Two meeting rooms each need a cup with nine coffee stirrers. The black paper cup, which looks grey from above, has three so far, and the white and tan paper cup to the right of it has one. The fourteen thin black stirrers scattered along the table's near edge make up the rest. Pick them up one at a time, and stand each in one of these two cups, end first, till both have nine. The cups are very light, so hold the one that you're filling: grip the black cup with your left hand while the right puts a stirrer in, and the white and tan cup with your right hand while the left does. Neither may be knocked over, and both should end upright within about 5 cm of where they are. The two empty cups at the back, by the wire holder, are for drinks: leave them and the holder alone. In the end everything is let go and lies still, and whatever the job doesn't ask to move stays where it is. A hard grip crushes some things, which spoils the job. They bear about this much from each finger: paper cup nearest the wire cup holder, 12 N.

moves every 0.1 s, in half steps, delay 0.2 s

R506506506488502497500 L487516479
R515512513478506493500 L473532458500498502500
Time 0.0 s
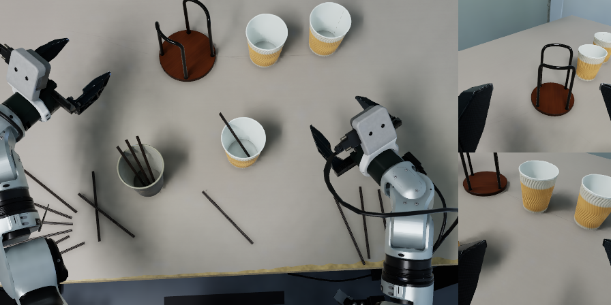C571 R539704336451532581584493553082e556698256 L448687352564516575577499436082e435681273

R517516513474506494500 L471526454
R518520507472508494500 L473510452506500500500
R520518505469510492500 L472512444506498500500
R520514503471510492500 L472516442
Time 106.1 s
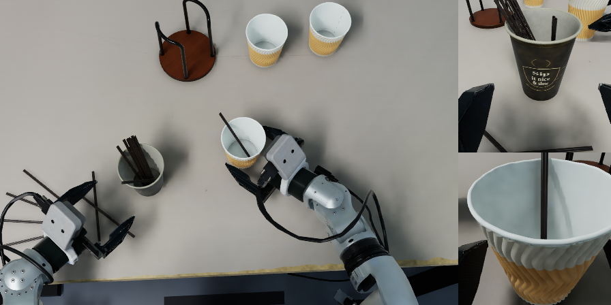C571 R504725330424525560562501578079e552697261 L455716305565528570573502432079e433702227

R502502502500502498495 L511446483508528532495
R502502500500502500495 L515448487508528532495
R504504500500500500495 L523458489508528532495
R502502500500500500495 L527464488506528530495
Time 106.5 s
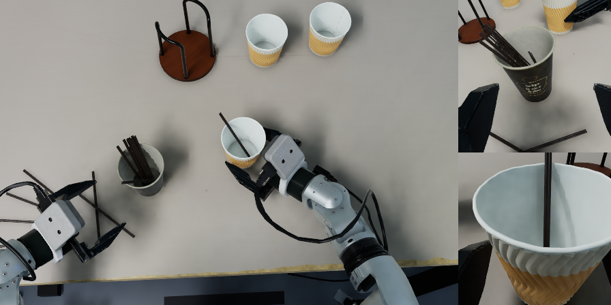C571 R503724330424525560562501578072e552697261 L455707302571539559557518420072e425696229

R502502500500500500495 L535476488504530532495
R498500500500500500495 L539486487502530532495
R498500500500500500495 L541496489502528532495
R500500500500500500495 L539504489502526534495
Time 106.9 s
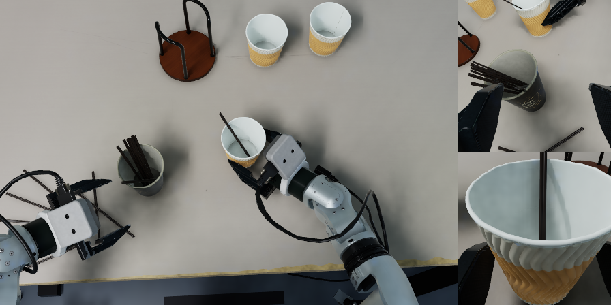C571 R504725330425525561563501578066e552697261 L461700299573550547536530412065e420690235

L537512490502526536495
L535516490500526536495
L531522490500524536495
L527526490500522536495
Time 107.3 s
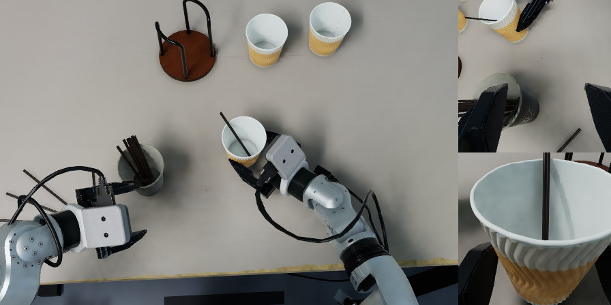C571 R504725330425525561563501578062e552697261 L469700297569564534512537408058e418685243

L521532491500520538495
L515534491501520540495
L506538494501518542495
L498542496501516542495
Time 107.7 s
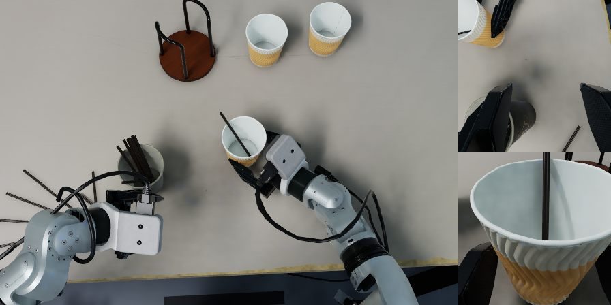C571 R504725330425525561563501578062e552697261 L475703294559577525488538408051e418680252

L490544499501514544495
L486546501501512544495
L480544501501512544495
L476544504503510544495
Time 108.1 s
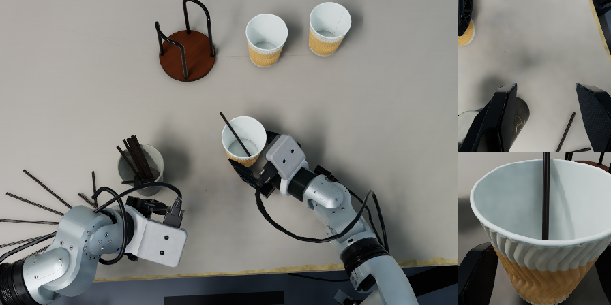C571 R504725330425525561563501578062e552697261 L475710292540590518468532411044e421676259

L468542506503510546495
L465540510505510546495
L459538513505510546495
L457536517507510546500e520474529
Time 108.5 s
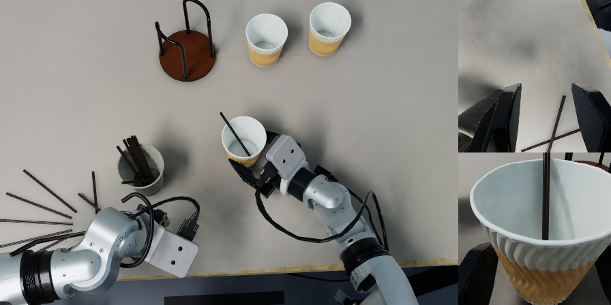C571 R504725330425525561563501578062e552697261 L471717291517597515452521415037e424674265

L453530521507508544500e520470529
L455526521506504538500
L461524518506502530500
L469512522508502524500
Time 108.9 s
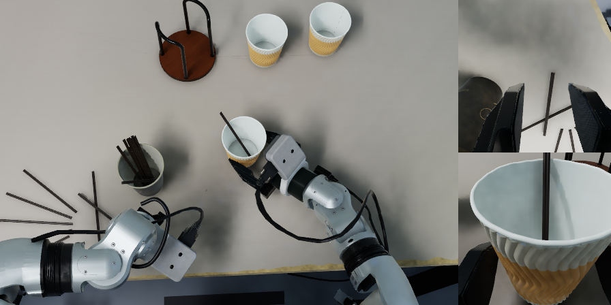C571 R504725330425525561563501578062e552697261 L464723292493599515443508419034e428670270

L476504526509502519500
L482500527509502515500e515476517
L484500525509504513500e515474517
L483502519507502514500
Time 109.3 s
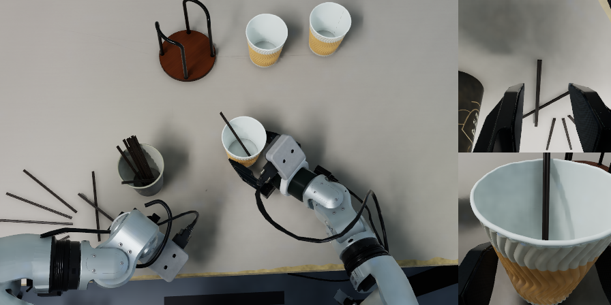C571 R504725330425525561563501578062e552697261 L459726293480597516441501419034e429670272

L483506515507500514500
L485500521509500511500
L492494525510500507500
L495492522508502503500
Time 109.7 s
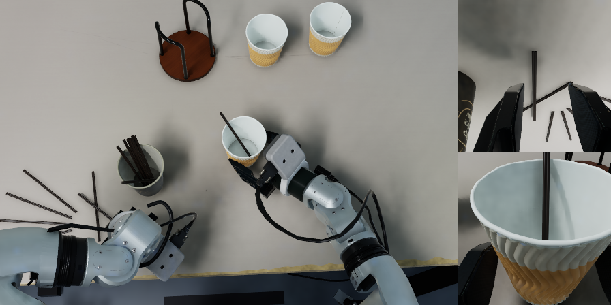C571 R504725330425525561563501578062e552697261 L456727293473595517440497420034e431667273

L501492520508502501500
L501492518508502501500e506488506
L503490518508500501500
L503492516506500502500
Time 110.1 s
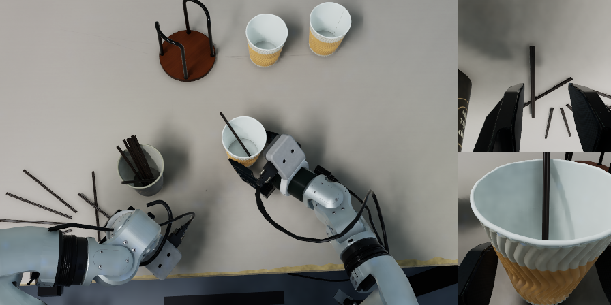C571 R504725330425525561563501578062e552697261 L455727294471594518440496420034e431667274

L503496510
L501496510
L502496506
L502498504
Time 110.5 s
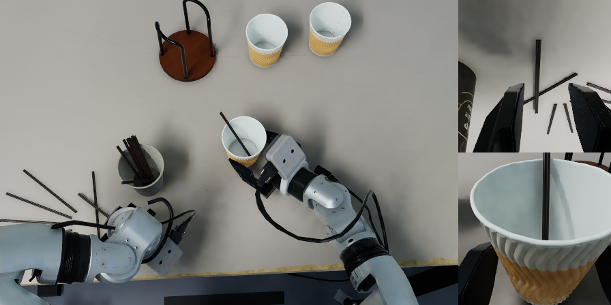C571 R504725330425525561563501578062e552697261 L455727296470593519440497420034e432666275

hold
hold
hold
L500506502500500500487
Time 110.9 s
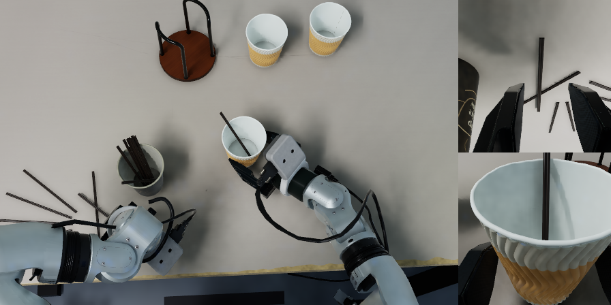C571 R504725330425525561563501578062e552697261 L455726296470593520440498420034e432666275

L502512504500500500487
L502516504500500500493
L502518500
L502518500
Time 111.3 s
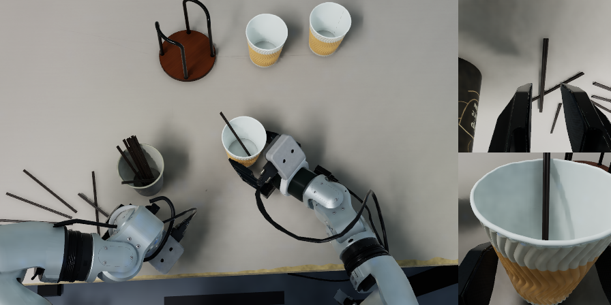C571 R504725330425525561563501578062e552697261 L455727297470593521440498420021e433666275

L502516500
L500516500
L498516500
L498516498
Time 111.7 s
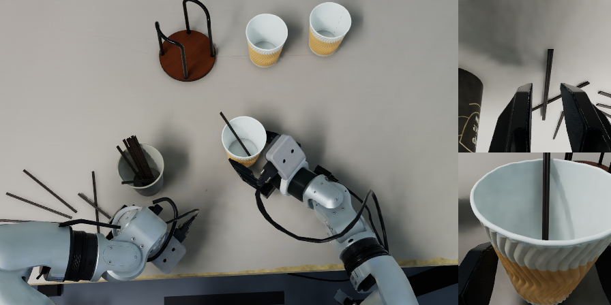C571 R504725330425525561563501578062e552697261 L456730297470593521439498420021e434668275

L498514498
L498512498e504500504
L498512498e504500504
L498514494
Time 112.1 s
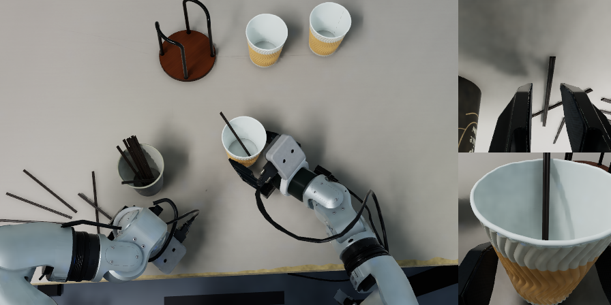C571 R504725330425525561563501578062e552697261 L456732297470593521439499420021e434669276

L498512494
L498512494
L498512494
L498514496
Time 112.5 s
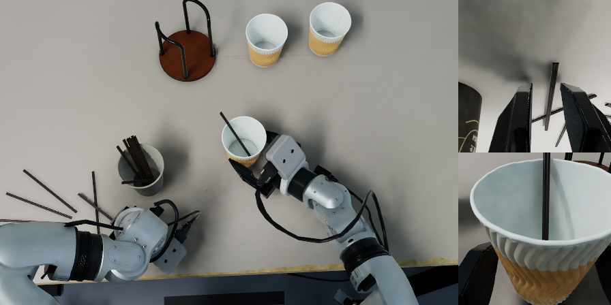C571 R504725330425525561563501578062e552697261 L456733298470593522439499421021e435669276

L498514496
L500500500500500500500
L500500500
L500500496
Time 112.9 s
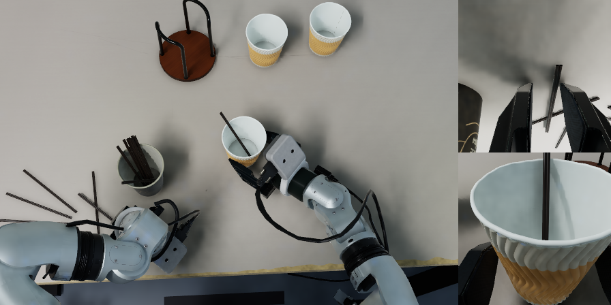C571 R504725330425525561563501578062e552697261 L456734298470593522440500420021e435670276

hold
L500500498500500500480
L500502498500500500480
L500502498500500500492
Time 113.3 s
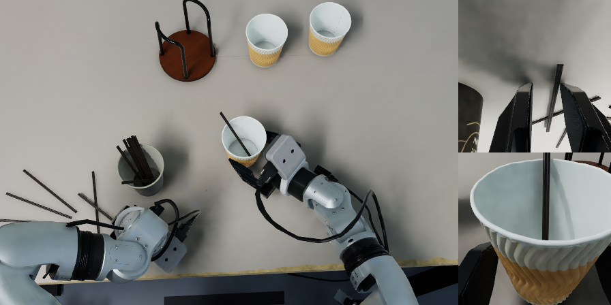C571 R504725330425525561563501578062e552697261 L456734298470593523439500420015e435670276

hold
L500466498
L500430498
L500440498
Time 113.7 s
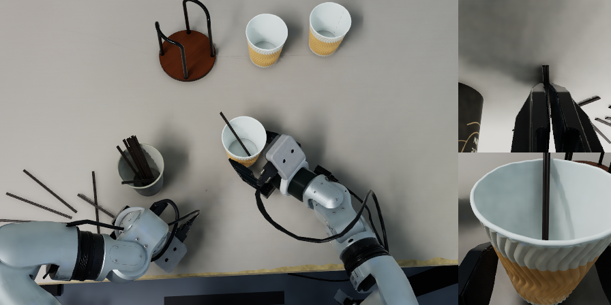C571 R504725330425525561563501578062e552697261 L456733298470593523439500420003e435669276

L504474494
L504498494
hold
hold
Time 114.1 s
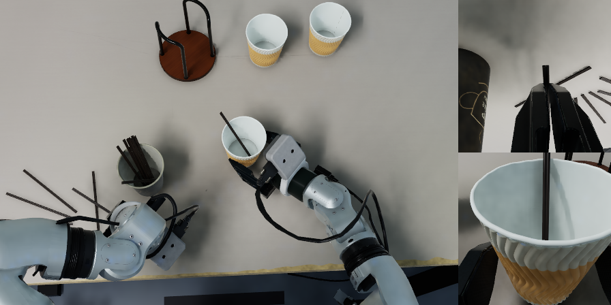C571 R504725330425525561563501578062e552697261 L456726298470593523439500421003e434664276

hold
L509454487497488488498
L518412475495478480498
L528380472500472470498
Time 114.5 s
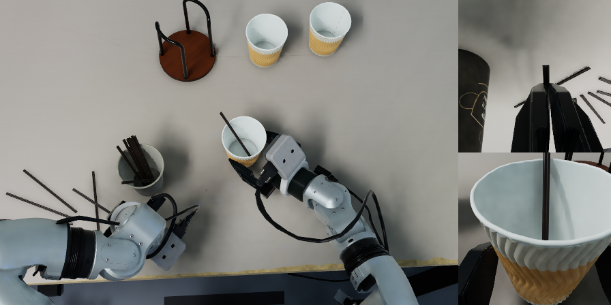C571 R504725330425525561563501578062e552697261 L456725298470593522440500420003e433663275

L539378476504474466498
L544382491510476463498e495438480
L550388505514478463498e503440486
L557402516514480461498
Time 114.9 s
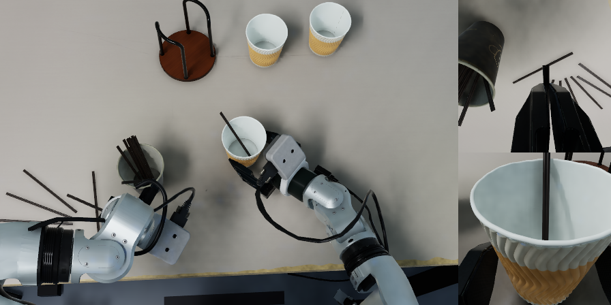C571 R504725330425525561563501578062e552697261 L461705295483596521453510412003e430654272

L562416526513482457498
L571426538515486455498
L577432543515488453498
L577446547511490453498e525498518
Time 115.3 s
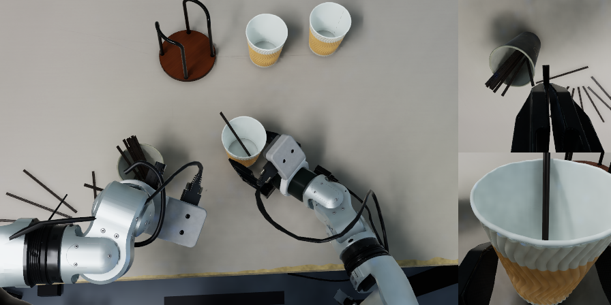C571 R504725330425525561563501578062e552697261 L471689298502596528466527410003e432647272

L573456547507490453498e523504519
L550472533502492468498
L554476535502494466498
L559478540501492460498
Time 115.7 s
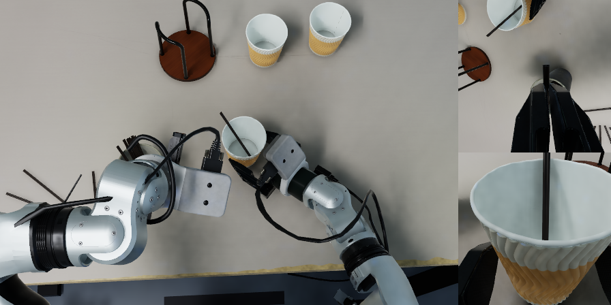C571 R504725330425525561563501578062e552697261 L484680305524591534479539410003e437648275

L546482531502494468498
L544482533502494466498
L551484539502492462498
L563490544497492454498
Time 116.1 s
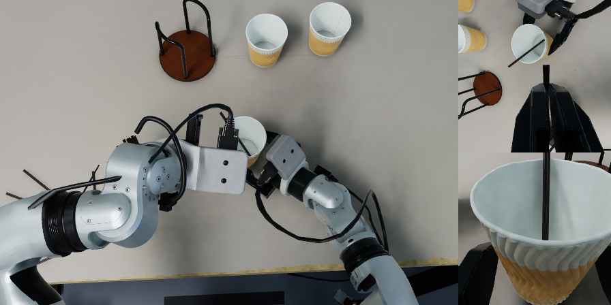C571 R504725330425525561563501578062e552697261 L493678309540585535490542410003e440653279

L561486546497490452498
L555492547495490452498
L553496545495490452498
L547514543491488454498
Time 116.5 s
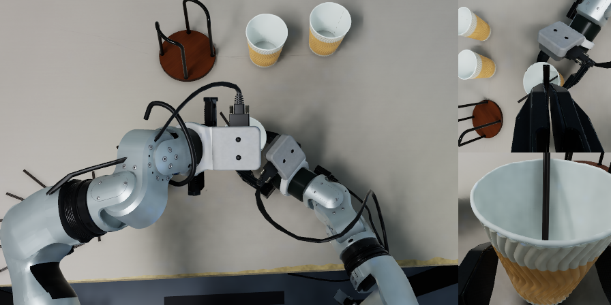C571 R504725330425525561563501578062e552697261 L504679315559574533503539408003e445661281

L541530542489486457498
L516548537488484467498
L494556534489482479498
L482556531491484487498
